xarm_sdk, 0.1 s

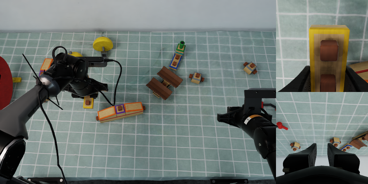R 240 -294 151, 58 1 -82, 0 100 1, 21. L 311 167 100, 7 -2 -100, -1 -100 2, 31. Camera -7 -3 852, 40 0 -92, 1 -100 0
right.set_servo_cartesian([240.0, -294.4, 150.6, 179.5, 35.1, 179.8])
right.set_gripper_position(178)
left.set_servo_cartesian([310.9, 167.0, 99.8, 179.0, -3.9, -0.8])
left.set_gripper_position(266)

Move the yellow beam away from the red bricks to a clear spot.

right.set_servo_cartesian([240.1, -294.5, 150.7, 179.5, 35.1, 179.9])
right.set_gripper_position(176)
left.set_servo_cartesian([315.6, 213.9, 58.4, 179.3, -1.4, 11.4])
left.set_gripper_position(0)
